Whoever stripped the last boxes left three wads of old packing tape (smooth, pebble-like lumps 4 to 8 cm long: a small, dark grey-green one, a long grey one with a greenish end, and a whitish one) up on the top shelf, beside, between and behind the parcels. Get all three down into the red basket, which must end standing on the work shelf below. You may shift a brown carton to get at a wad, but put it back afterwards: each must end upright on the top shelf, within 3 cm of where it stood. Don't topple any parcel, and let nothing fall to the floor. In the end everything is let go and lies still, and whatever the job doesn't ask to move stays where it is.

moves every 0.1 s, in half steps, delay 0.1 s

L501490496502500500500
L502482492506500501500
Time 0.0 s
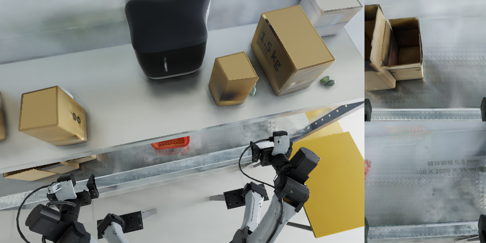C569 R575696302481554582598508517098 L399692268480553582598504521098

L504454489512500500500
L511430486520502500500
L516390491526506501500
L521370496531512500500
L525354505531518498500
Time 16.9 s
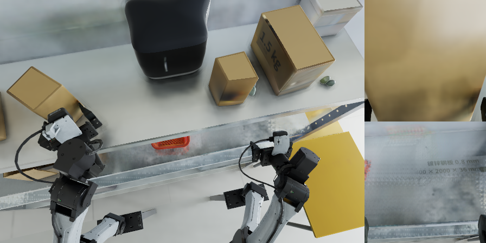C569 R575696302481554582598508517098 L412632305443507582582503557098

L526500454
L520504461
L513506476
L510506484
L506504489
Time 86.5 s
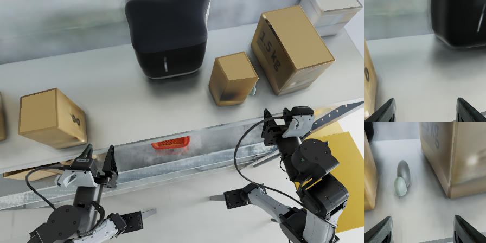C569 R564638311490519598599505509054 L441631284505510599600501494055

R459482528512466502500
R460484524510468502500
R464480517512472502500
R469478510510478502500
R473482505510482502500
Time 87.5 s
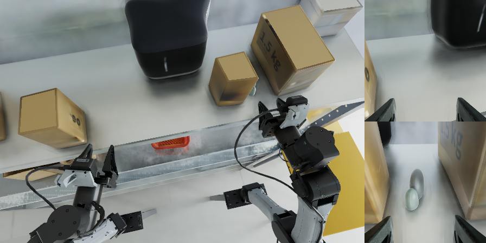C569 R559638316476517596597504523054 L441631284505510599600501494055

R495486497506496501500
R497490495
R499494496
R501496496
R501498496
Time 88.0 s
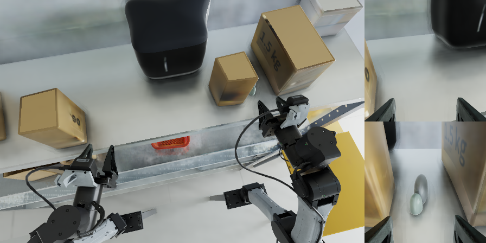C569 R559636316475515596597504525054 L441631284505510599600501494055

hold
hold
R496502507500500500483
R492504517500498500483
R488508530500498500491
R483516543
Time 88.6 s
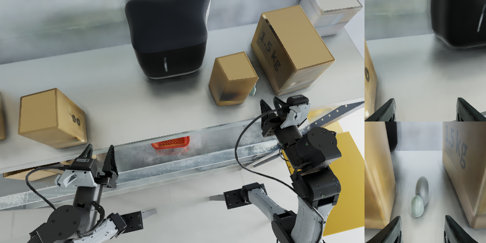C569 R558635317474512596597504526038 L441631284505510599600501494055

R482526560
R480530567494498499500
R484528568
R485522562
R488522559
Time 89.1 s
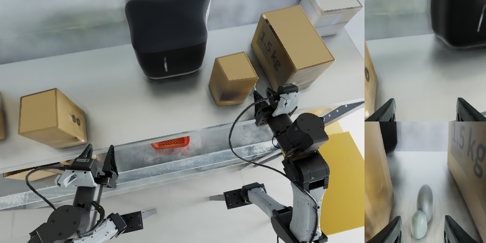C569 R554639328473515595596504527038 L441631284505510599600501494055

R489518555
R492516549
R492518547
R493520542
R493520535
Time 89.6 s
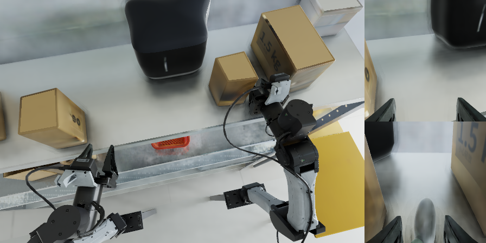C569 R552640336473514595596504527038 L441631284505510599600501494055

R497518526
R498518518
R500518512
R500518512
R500518510
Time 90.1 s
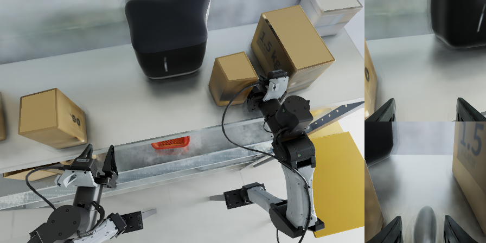C569 R552640338473513595596504527038 L441631284505510599600501494055

R502518511
R500518510
R498512508
R499506504
hold
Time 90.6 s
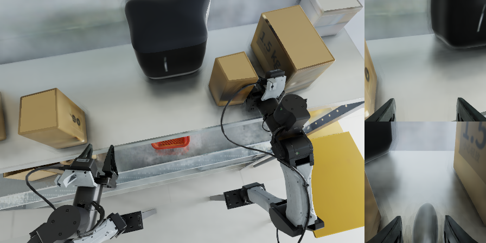C569 R552643340473516595596504527038 L441631284505510599600501494055

hold
hold
R500498498500500500462
R502498498500500500462
R502500498500500500480
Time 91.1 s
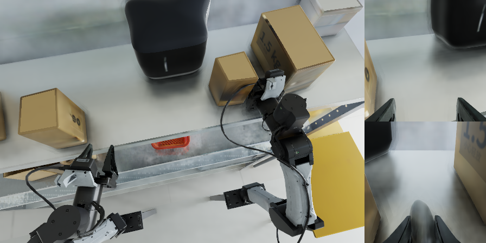C569 R551643340473516595596504527021 L441631284505510599600501494055

R502500498500500500480
R500500498500500500480
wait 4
R506494489500502500490
R510488482500504500490
R522476462498508500490
R534464446500512500490
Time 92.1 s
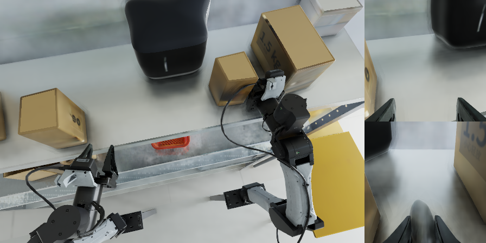C569 R552643339473517595596505527021 L441631284505510599600501494055

R548456426500516498490
R558464416497520495490
R560474408495524495490
R556484407491526492490
R544498413489524492490
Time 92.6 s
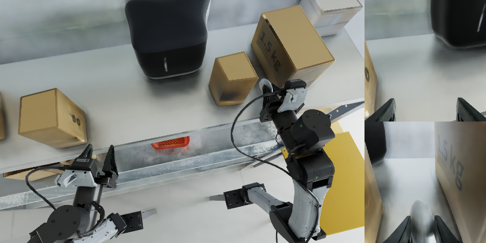C569 R561632323483513598599503517021 L441631284505510599600501494055

R533506421489522492490
R522514435487518491490
R519516447489518492490
R516512450493516494490
R511516457493514494490
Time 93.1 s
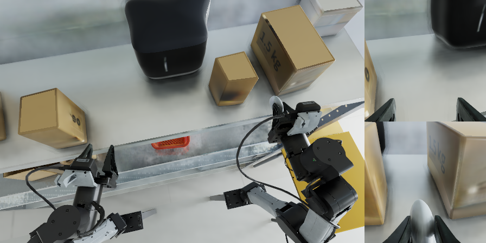C569 R561630308485514598599499515021 L441631284505510599600501494055

R506516460495512495490
R508510463498512498490
R500514469500508498490
R493514474502506498490
R475518474504500501490
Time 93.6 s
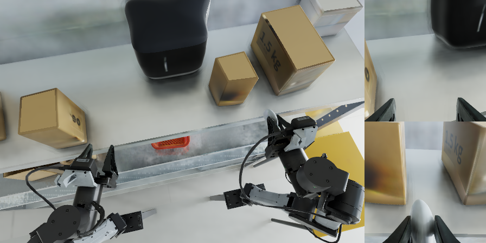C569 R555631299476515596597499525021 L441631284505510599600501494055

R459520471507492504490
R439532459507482507490
R427544450504474509490
R425562446500476510490
R427582450494480509490
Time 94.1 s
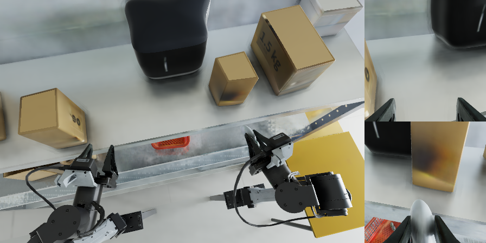C569 R538639289453514587588500547021 L441631284505510599600501494055

R428600465490490508490
R423612476486496507490
R420618492482500509490
R414620501480502508490
R414622513478502508490
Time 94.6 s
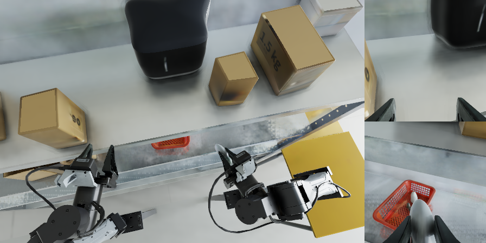C569 R524665284451523584586499550021 L441631284505510599600501494055

R410622520478502506490
R410620532479502504490
R406618538479502502490
R404612550477502501490
R402610559476502499490
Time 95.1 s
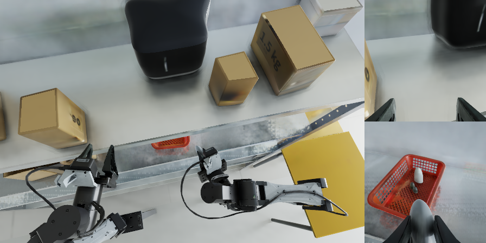C569 R509693292458537583589500545021 L441631284505510599600501494055

R403600574474502499490
R405596583472502498490
R407590587470500496490
R409578587468500496490
R416560583469498500490
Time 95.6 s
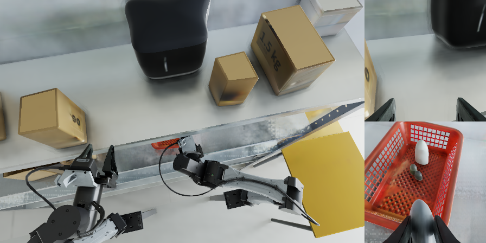C569 R493716310468557576592500538021 L441631284505510599600501494055

R425556576470498498490
R442556562472498496490
R453558550473498494490
R471554533477498491490
R481550523480498490490
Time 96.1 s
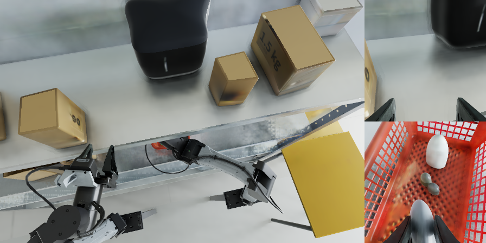C569 R482727325470569566593506536021 L441631284505510599600501494055

R489542516484500490490
R493538513484500490490
R498534512486500491490
R498532510487502491490
R501526506491502492490
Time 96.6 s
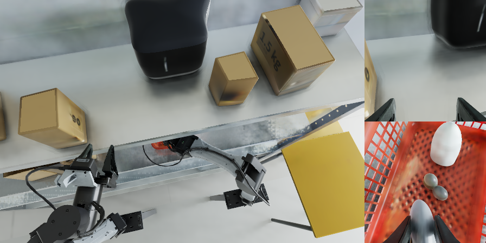C569 R479733328472575560593507536021 L441631284505510599600501494055

R502518500493500493490
R504512499495500495490
R504508501
R504506501
R504506501
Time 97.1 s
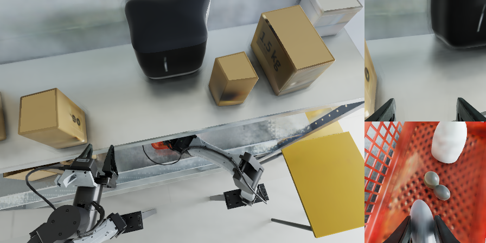C569 R479734328472577558593507536021 L441631284505510599600501494055

R504506501
R504506501
R504506501
hold
hold
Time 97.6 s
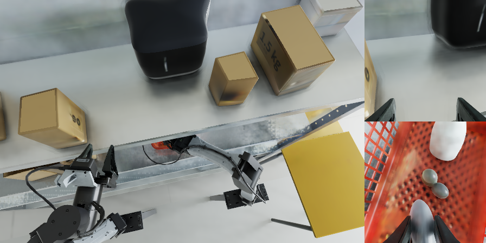C569 R480735328474578557593505536021 L441631284505510599600501494055

hold
hold
R500498502502502500520
R500498502502502500520
R500498502502502500518
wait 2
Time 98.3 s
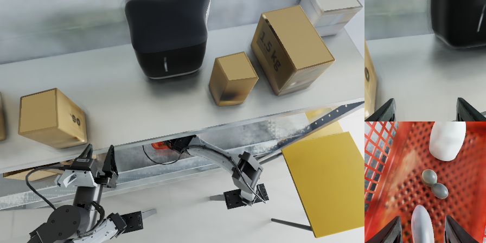C569 R480735328474578557593505536040 L441631284505510599600501494055

hold
R499492496
R500484492504502503500
R506470483505502503500
R513460474509504504500
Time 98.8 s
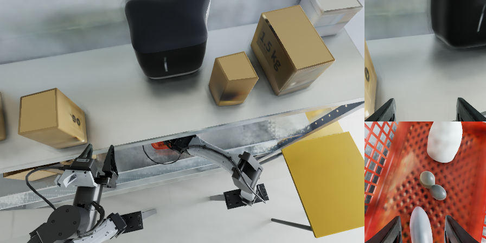C569 R480735329475577559594504534040 L441631284505510599600501494055

R521444455513502507500
R531432441517502508500
R543424429523502509500
R548424424525504509500
R555426423527504510500
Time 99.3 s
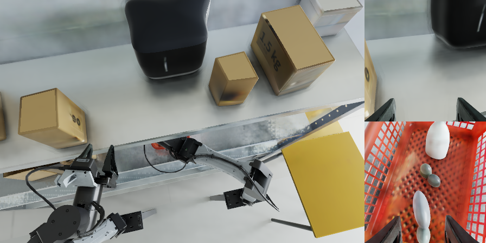C569 R485724318473570566594504534040 L441631284505510599600501494055

R556422428527506510500
R553430441523506509500
R551438451519506506500
R546460465514504503500
R541474472511504498500
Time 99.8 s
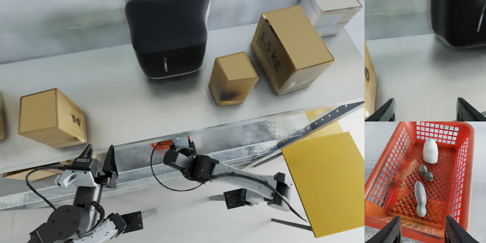C569 R491710307468557575594507534040 L441631284505510599600501494055

R532490482507502497500
R523498488
R518502491
R516502491
R514502491
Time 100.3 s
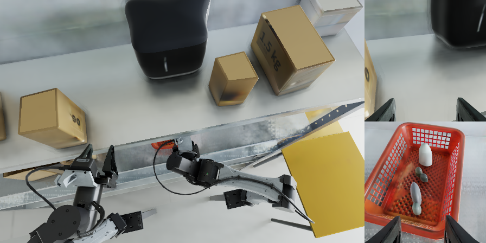C569 R493708306469555577594505533040 L441631284505510599600501494055

R514502491
R512500492
R507500495
hold
hold
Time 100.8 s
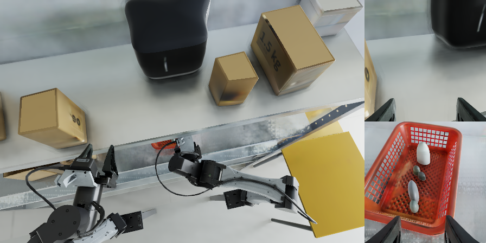C569 R495708305469555578594505534040 L441631284505510599600501494055

hold
hold
hold
hold
hold
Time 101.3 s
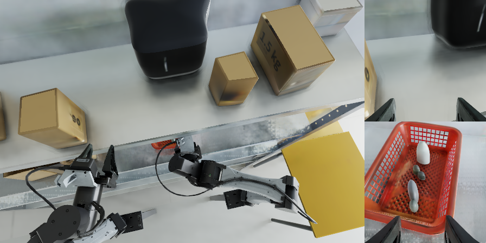C569 R495709305469555577594505534040 L441631284505510599600501494055

hold
hold
hold
hold
hold
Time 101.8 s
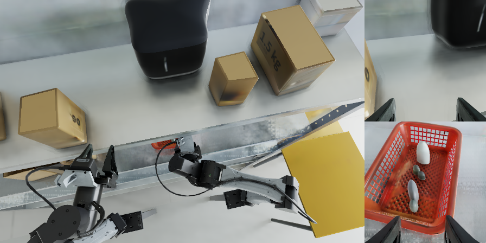C569 R495709305469555577594505534040 L441631284505510599600501494055

hold
hold
hold
hold
hold
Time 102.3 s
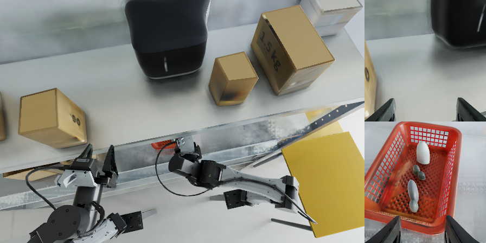C569 R495709305469555577594505534040 L441631284505510599600501494055

done
